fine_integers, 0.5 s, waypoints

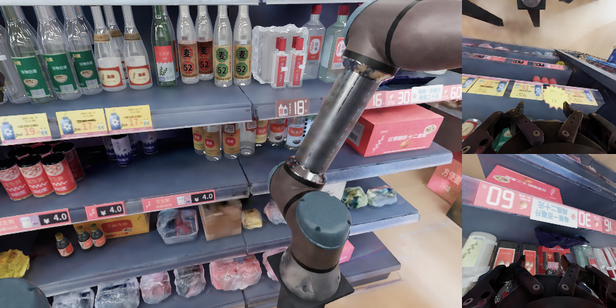R 295 -895 730, 87 17 -47, -19 98 0, 82. L 367 361 724, 50 0 -87, 0 100 0, 88. Camera -311 30 929, 79 -29 -54, -34 -94 0
29548,-89524,73015,-1912,20517,1191,8157,36737,36123,72442,28,26237,1,8758

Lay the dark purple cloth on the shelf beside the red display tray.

27983,-89459,74203,-1878,20166,1221,8755,36738,36122,72441,28,26237,1,8760
